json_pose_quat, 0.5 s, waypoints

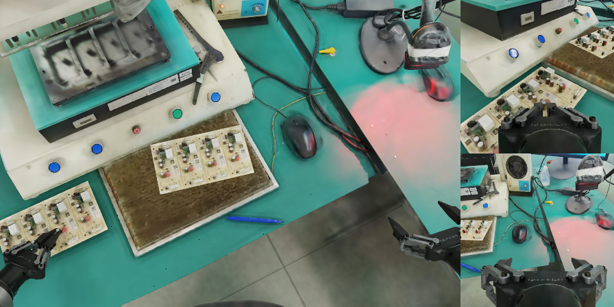R 290 -334 197, 76 25 -60, 28 -96 -4, 102. L 299 389 44, 74 -33 -59, -40 -91 0, 9. Camera 88 16 1037, 36 -1 -93, -3 -100 0
{"right": {"position": [0.290, -0.334, 0.197], "rotation": [0.082, -0.887, -0.115, -0.439], "gripper": 0.102}, "left": {"position": [0.299, 0.389, 0.044], "rotation": [0.094, 0.873, -0.184, 0.443], "gripper": 0.009}}

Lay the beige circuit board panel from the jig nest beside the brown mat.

{"left": {"position": [0.298, 0.390, 0.028], "rotation": [0.095, 0.872, -0.187, 0.442], "gripper": 0.000}}
